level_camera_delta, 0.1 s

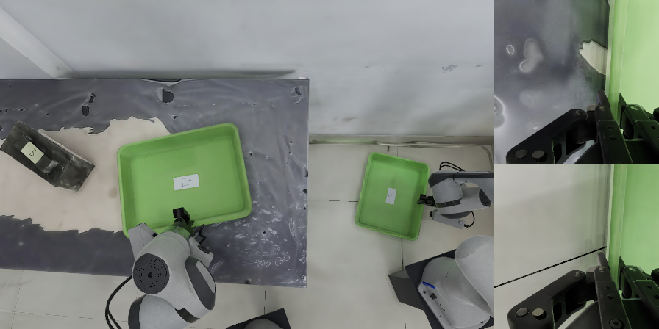R 590 1692 253, -32 94 10, -91 -34 25, 10. L -268 966 92, -6 94 34, -17 -35 92, 10. Camera 999, -11 96 26, 99 12 0

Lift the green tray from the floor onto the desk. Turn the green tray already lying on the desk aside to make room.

R500500500500500500490 L497501499500500500490
